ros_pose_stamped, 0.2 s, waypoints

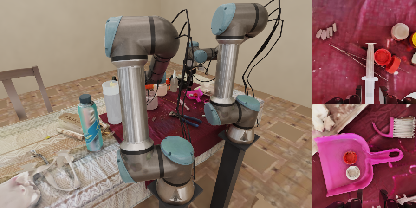R 470 -369 94, 0 0 -100, -74 68 0, 30. L 533 85 43, 0 -1 -100, -7 100 -1, 31. Camera -324 626 688, 66 -56 -50, -65 -76 0
right_pose: {position: {x: 0.4696, y: -0.3689, z: 0.0943}, orientation: {x: 0.403, y: -0.915, z: -0.001, w: 0.001}}
right_gripper: {position: 0.0300}
left_pose: {position: {x: 0.5328, y: 0.0846, z: 0.0432}, orientation: {x: 0.033, y: -0.999, z: 0.003, w: 0.002}}
left_gripper: {position: 0.0308}

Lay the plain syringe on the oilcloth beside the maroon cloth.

right_pose: {position: {x: 0.4695, y: -0.3688, z: 0.0942}, orientation: {x: 0.401, y: -0.916, z: -0.002, w: 0.001}}
right_gripper: {position: 0.0295}
left_pose: {position: {x: 0.5330, y: 0.0847, z: 0.0392}, orientation: {x: 0.036, y: -0.999, z: 0.002, w: 0.000}}
left_gripper: {position: 0.0311}
